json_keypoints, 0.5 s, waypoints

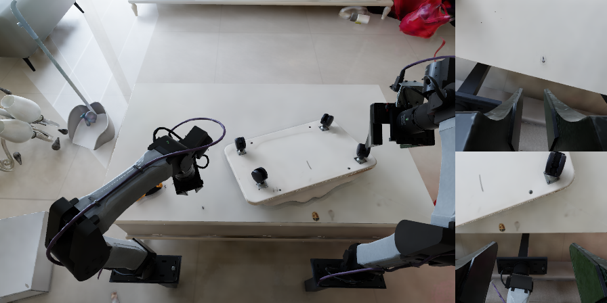R 277 -358 303, 46 -1 -89, -1 -100 0, 87. L 211 177 128, 26 7 -96, 31 -95 2, 25. Camera -112 49 849, 54 2 -84, 2 -100 -1
{"right": {"points": [221.4, -356.9, 409.3, 277.5, -304.0, 302.9, 276.0, -411.0, 302.8]}, "left": {"points": [180.2, 168.6, 244.2, 217.9, 155.1, 128.8, 204.0, 198.1, 128.1]}}

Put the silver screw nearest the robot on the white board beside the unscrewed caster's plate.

{"left": {"points": [181.9, 139.3, 157.5, 213.5, 131.4, 39.9, 193.7, 171.1, 40.3]}}
